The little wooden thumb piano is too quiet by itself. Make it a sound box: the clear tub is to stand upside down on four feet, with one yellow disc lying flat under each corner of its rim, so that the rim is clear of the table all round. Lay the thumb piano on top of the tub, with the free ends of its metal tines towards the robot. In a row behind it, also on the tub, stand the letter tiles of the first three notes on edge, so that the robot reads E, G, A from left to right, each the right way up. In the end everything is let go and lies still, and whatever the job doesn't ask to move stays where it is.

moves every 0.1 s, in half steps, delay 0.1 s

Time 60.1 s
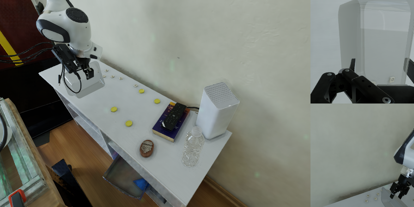C545 R399618427465589529438455564078e396461359

R503436497492500498490
R523428489476498491490
R539426474461496489490
R561440458446496479490
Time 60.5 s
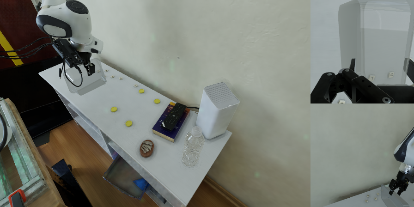C545 R403613429468592524435460565078e393459357

R579452448436496472490
R595472443432498466490
R605488440430498461490
R612504439431500455490
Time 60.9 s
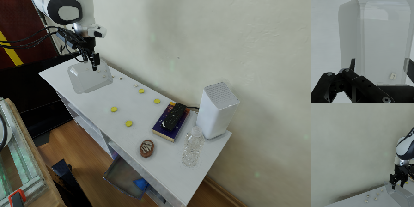C545 R414606423481598496428489569078e386456358

R618518440433498449490
R623532440436498444490
R626538437437496440490
R630542434441496433490
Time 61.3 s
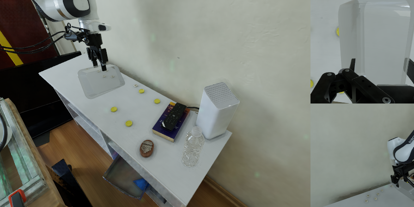C545 R429608416505594467428526564078e382461366

R632542433444494430490
R635546432449492425490
R637546433455490422490
R628552438460490424490
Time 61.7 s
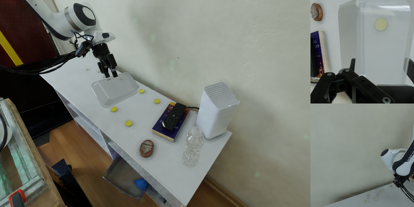C545 R443614407530580448437557552078e379471378

R618554445466488427490
R592552463472490441490
R568546481480492453490
R549526494486496467490
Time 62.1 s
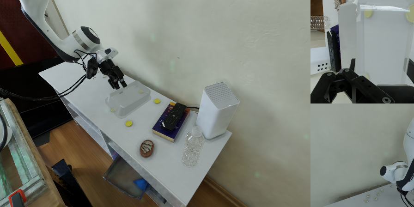C545 R456626398554559439455581538078e372489390

R539506501491498476490
R534486503493498481490
R530474501494500484490
R526470497495500487490
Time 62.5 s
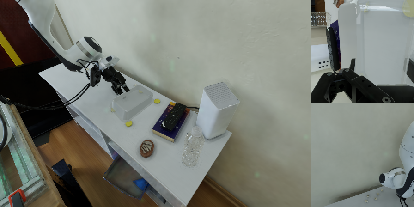C545 R459633398560552439461585535078e371500394

R525470494495500487490
R522472490495500487490
R522472490494500489490
R517478492496500489490
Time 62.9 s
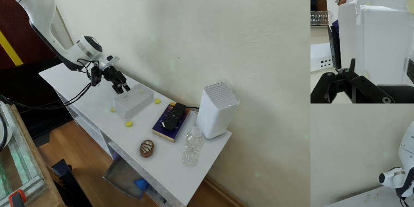C545 R461632398561550438463586534078e371500394

R511486496496500494490
R504492500
hold
hold
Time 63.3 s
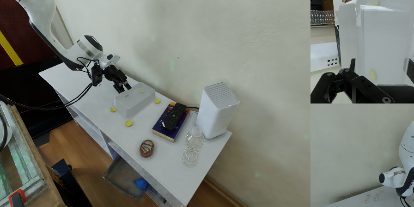C545 R463630398562547438466588533078e370500394

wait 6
R498508499501500498490
R498514499500500496490
R496518498
R496522500
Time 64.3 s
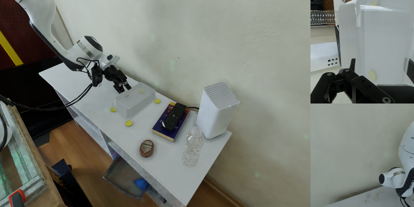C545 R463630398563546438467589533078e370501394

R497522501
R497518503
R497516503
R495514502
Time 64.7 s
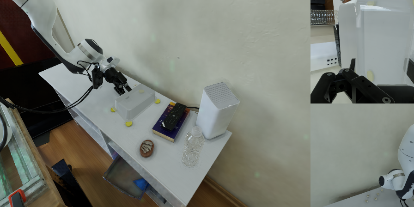C545 R463633397564545438468589532078e370504395

R493512501
R493510501
R493510501
R493508501
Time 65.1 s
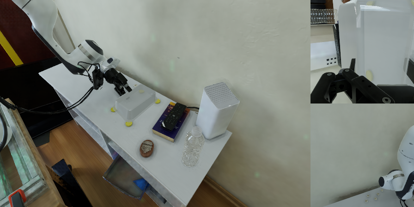C545 R463634398565544438469590531078e370505395

R492508498
R492506498
R492506498
R492506498
R495504497
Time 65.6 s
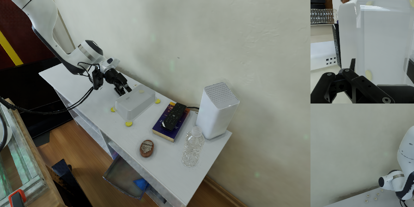C545 R463634398565544438469590532078e370506395

R497502497
R499502497
hold
hold
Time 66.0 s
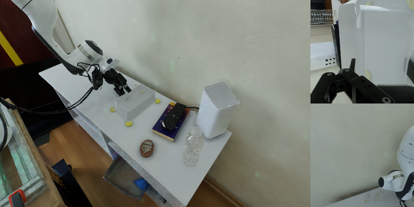C545 R462634398564545438468589532078e370506395

hold
hold
hold
hold
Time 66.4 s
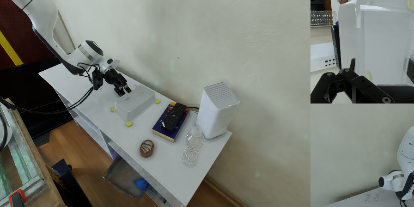C545 R462635398564545438468589532078e370506395

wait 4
R498498499498500499514
R498498499498500499510
R497498501498500499510
R499500502500500500506
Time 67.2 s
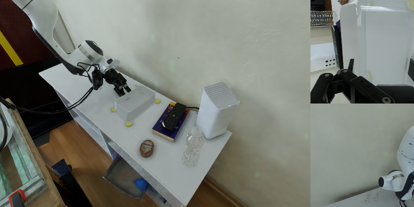C545 R462635398564545437469589532082e370506395

R491498509
R484498515
R470496530
R459492541
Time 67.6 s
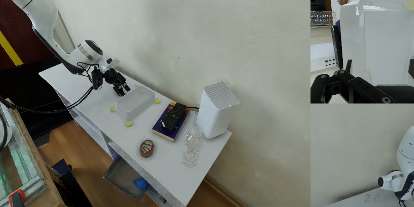C545 R461635399563545437469589533088e370506395

R468484545513494501500
R479478545525490503500
R501474555551486508500
R517470563575482515500
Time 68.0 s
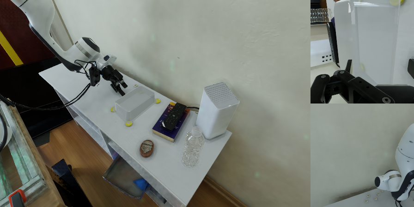C545 R457634407564550442467587538088e369503394

R526470567589484528500
R523470564593488541500
R516480565587496560500
R510490560574500569500
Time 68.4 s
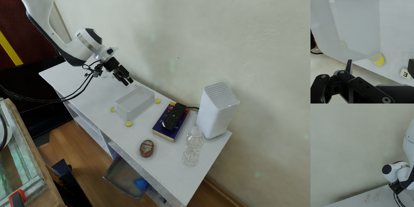C545 R463633420559576474453559566088e375492390

R505488551555500558500
R502492552543500555500
R497490545530498540500
R488506554527498546500
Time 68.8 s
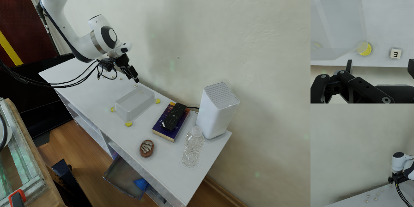C545 R467632427533594496443523579088e399483377

R485510542519498535500
R487526529513498530500
R490540517509498524500
R483552512503496517500
